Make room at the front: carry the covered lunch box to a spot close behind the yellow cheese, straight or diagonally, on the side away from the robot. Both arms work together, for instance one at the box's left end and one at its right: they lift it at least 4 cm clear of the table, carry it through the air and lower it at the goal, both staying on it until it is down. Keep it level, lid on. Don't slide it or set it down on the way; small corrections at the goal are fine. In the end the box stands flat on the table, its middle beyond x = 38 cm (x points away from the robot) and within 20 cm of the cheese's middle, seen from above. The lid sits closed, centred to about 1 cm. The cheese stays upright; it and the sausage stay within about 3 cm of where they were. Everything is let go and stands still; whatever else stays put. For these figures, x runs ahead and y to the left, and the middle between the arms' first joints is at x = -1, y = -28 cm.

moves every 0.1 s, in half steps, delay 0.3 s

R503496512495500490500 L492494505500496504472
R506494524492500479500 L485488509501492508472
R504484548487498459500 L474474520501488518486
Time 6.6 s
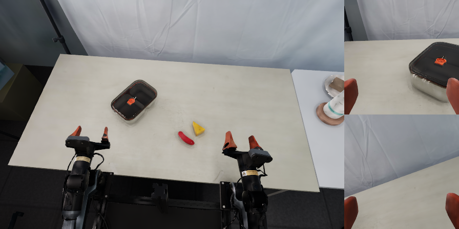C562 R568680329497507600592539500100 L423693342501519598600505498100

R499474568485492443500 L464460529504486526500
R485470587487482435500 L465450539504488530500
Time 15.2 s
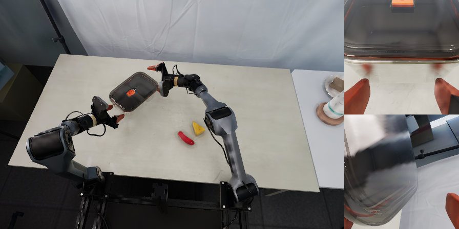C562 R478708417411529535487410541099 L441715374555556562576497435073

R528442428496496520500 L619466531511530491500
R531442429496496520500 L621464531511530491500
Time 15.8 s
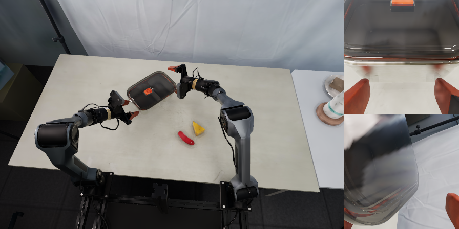C562 R504707415419531550493411544099 L461716379565556552563499423073

R530448443502498522500 L632462520507532491500
R528450448502496522500 L632464518507532491500
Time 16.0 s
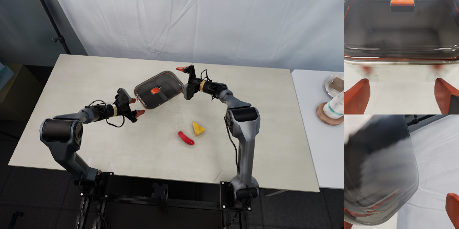C562 R514706415423531556496411545099 L468716381568555548558498419073

R526450450502496522500 L631464514505534492500
R526452452502498522500 L633466512505534492500
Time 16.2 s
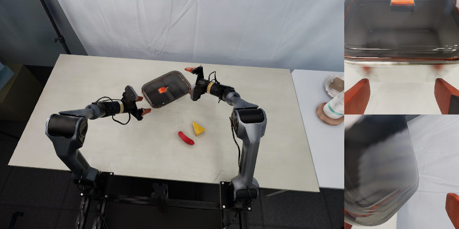C562 R524706414427532561499411545099 L476716383571555543553498415073

R516454455502496522500 L627468508505532492500
R507458457504494520500 L621470503505530492500
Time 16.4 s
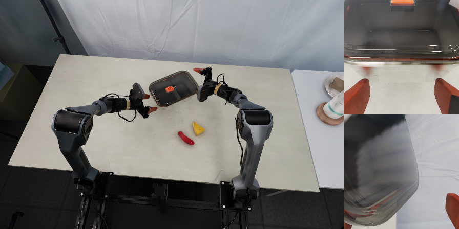C562 R534706413432532566502411545099 L484715386574555538547498412073

R489468461504490520500 L606478498505526492500
R475480464504488520500 L598484492503524492500
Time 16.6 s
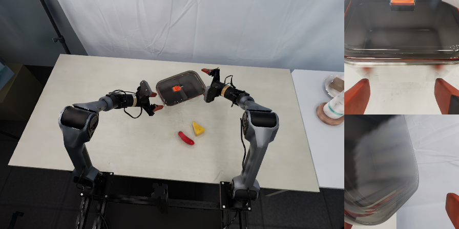C562 R543706412436532570505411545099 L492716388576555533541498409073

R459498467504486522500 L585498489505520490500
R449512470506484522500 L577506486505518488500
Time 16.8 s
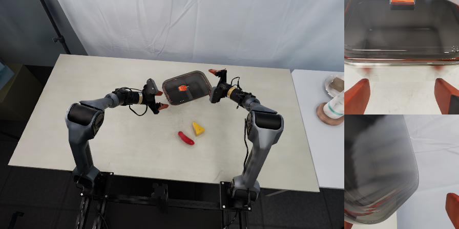C562 R551706411440532573507411545099 L498717390578556529536499407073

R438524471504482520500 L565510483507516487500
R430528473504480520500 L559506483509514485500
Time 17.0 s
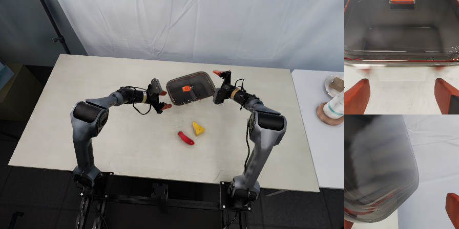C562 R555707411442532575508411545099 L502719391578556526533498406073

R426524474504480520500 L557494483509514485500
R426520474504480520500 L557488483509514485500
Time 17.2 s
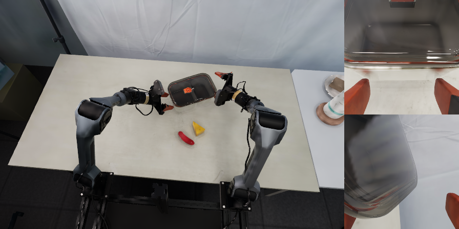C562 R557710410443532576509411544099 L504724391578557524532497405073

R426518472501480518500 L555484480507514485500
R425518470499480516500 L555482480507512485500
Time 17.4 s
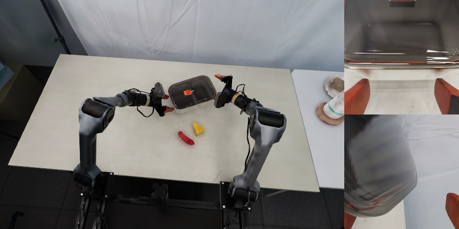C562 R558714410444531576510411544099 L504729392578557524531497405073

R430514471499482514500 L551480480507512485500
R434514473497482514500 L545482480505510488500
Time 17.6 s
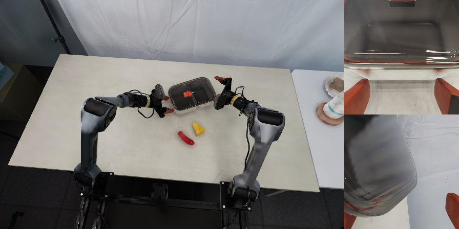C562 R558718410444531577510411544099 L504732392578558524531498405073

R432504471497482514500 L544480478503510490500
R430496471499480516500 L542480477501510490500
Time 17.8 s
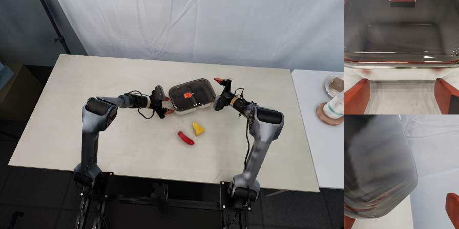C562 R558720410444531577510411544099 L504734392578557524531498405073

R428490474499480514500 L542478477501510490500
R428490474499480514500 L542478477501510492500
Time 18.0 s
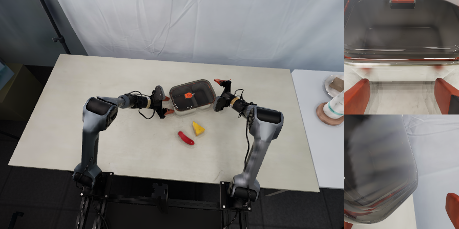C562 R558722410445532577510411544099 L505734392579556525530499405073

R428490474499482514500 L542478477501510492500
R428490474499482514500 L542478477501510490500
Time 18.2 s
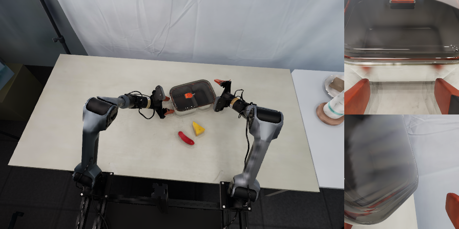C562 R558723410445532577511411544099 L505734392579556525530499405073

R428492474499480514500 L542478477501510490500
R428490474499480514500 L542478477501510492500
R446490480501486512500 L531486482502506494500
R465490487501490508500 L521494486500504496500
R485488493502494506500 L507498487498502500500
R506484500502500504500 L493502491498498502500
R518482505 L479498486
R533478509 L464492481
R549462514 L450470478500500500527
R562452517 L440448479502502500527
R555436514 L448430480502502500514
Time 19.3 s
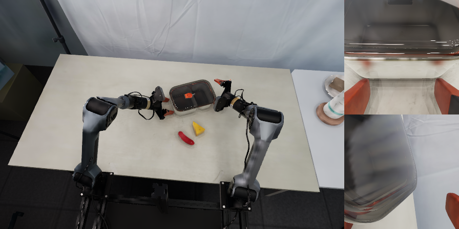C562 R559722410443531576511411544099 L503735391579557524530498405073

R545420510 L458418479
R531424506 L473426482
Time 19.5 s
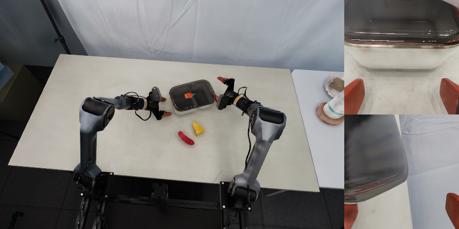C562 R563719412443530576511411544099 L499732389579557524531497405091

R522436504 L483438483
R516462501 L489464487
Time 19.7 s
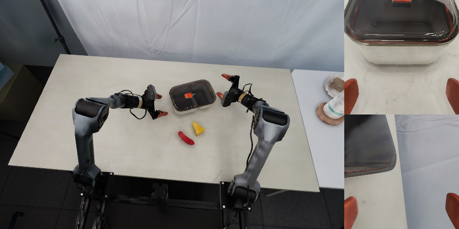C562 R567714414443530576512411544099 L495727389579556524530498405099

R512482501 L495482490
R512494499 L498492494
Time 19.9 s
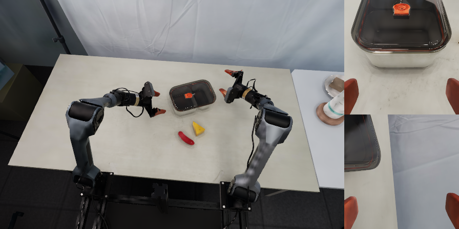C562 R569708414442529576512411543099 L493720388579556524530498405099

R510496499 L498492496
R512494501 L498492496
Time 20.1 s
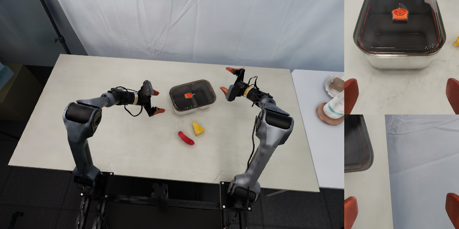C562 R569705414441529576512411544099 L492718387579556524530498405099

R512494501 L498492496
R512496501 L498492496
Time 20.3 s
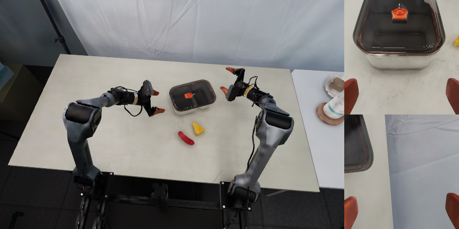C562 R569705414441529576512411544099 L492718387579556523530498405099

R512496501 L498492496
R512494501 L498492496
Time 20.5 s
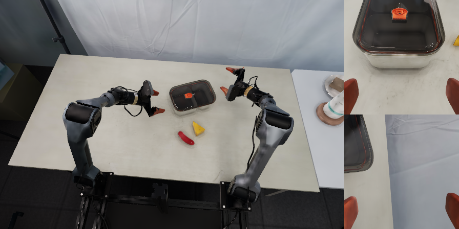C562 R569705414441529576512411544099 L492718387579557523530497405099

R512494501 L500492496
R512496501 L500492496
R512494501 L498494496
R512494501 L498498496
R512496501 L500498496
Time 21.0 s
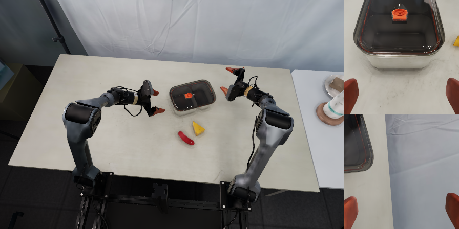C562 R569705414441529575512411544099 L492717387579556523530498405099

R512496501 L500498496
R512494501 L498498496
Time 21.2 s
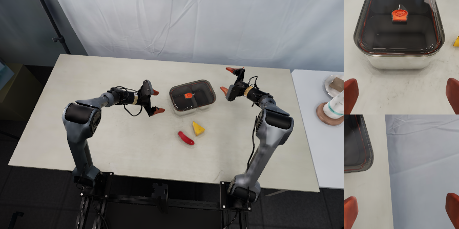C562 R569705414441529576512411544099 L492717387579556524530498405099

R512494501 L500498496
R512494501 L500498496
R512494501 L500498496
R512496501 L498498496
R510496501 L498498496
R506498500
R504498500
R502498500
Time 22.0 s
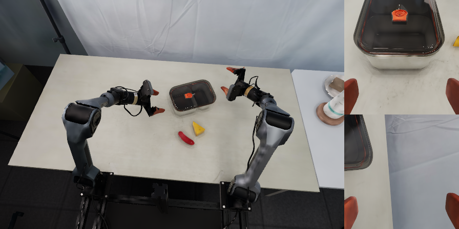C562 R570705414442530576512411544099 L492717387579556524530498405099

hold
hold
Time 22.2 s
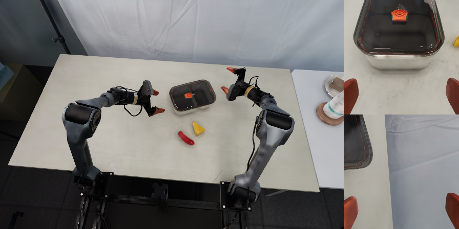C562 R570705414442530576512411544099 L492717387579556524530498405099

hold
hold
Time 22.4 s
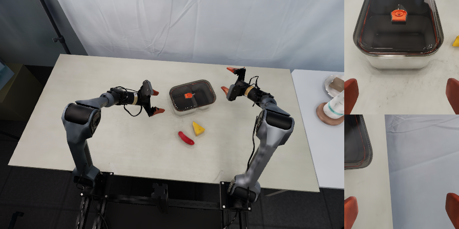C562 R570705414442530576512411544099 L492717387579556524530498405099

hold
hold
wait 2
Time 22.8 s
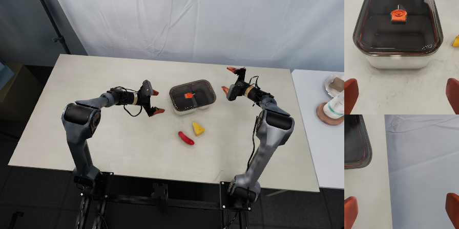C562 R571704415443530576512411544099 L492717386579556524530498405099

hold
hold
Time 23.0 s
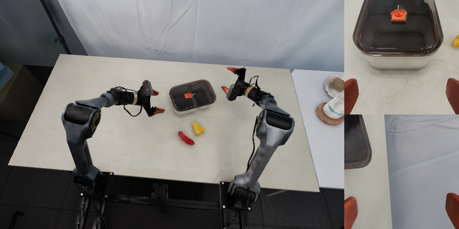C562 R571704415443530576512411544099 L492717386579556524530498405099

hold
hold
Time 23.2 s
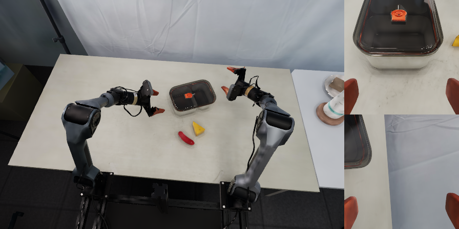C562 R571704415443530576512411544099 L492717386579556524530498405099

hold
hold
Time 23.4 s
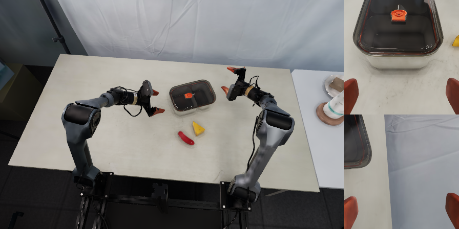C562 R571704415443530576512411543099 L492717386579556524530498405099

hold
hold
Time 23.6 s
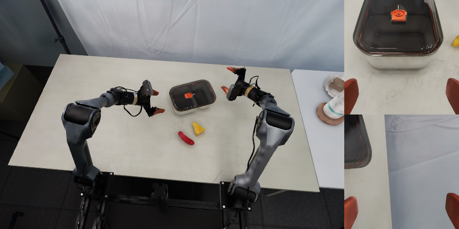C562 R571704415443530576512411543099 L492717386579556524530498405099

hold
hold
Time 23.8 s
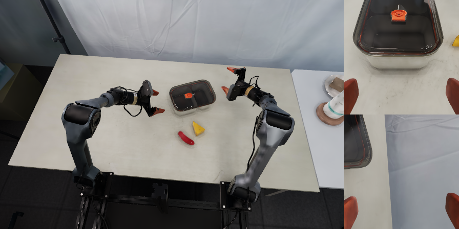C562 R571704414443530576512411544099 L492717386579556524530498405099

done
